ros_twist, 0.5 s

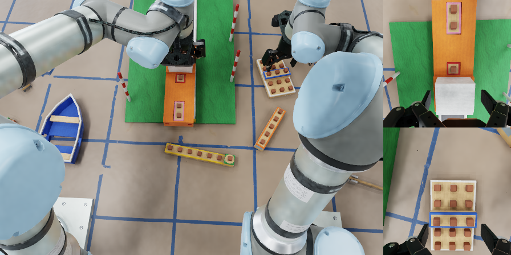R 593 -330 63, 1 0 -100, 26 -97 0, 87. L 528 8 165, 15 0 -99, -2 100 0, 87. Camera -4 -44 900, 39 1 -92, 5 -100 1

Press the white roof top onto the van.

right_twist: {linear: {x: -0.001, y: -0.001, z: -0.018}, angular: {x: 0.00, y: 0.00, z: 0.00}}
right_gripper: {position: 0.087}
left_twist: {linear: {x: 0.000, y: 0.000, z: 0.000}, angular: {x: 0.00, y: 0.00, z: 0.00}}
left_gripper: {position: 0.088}
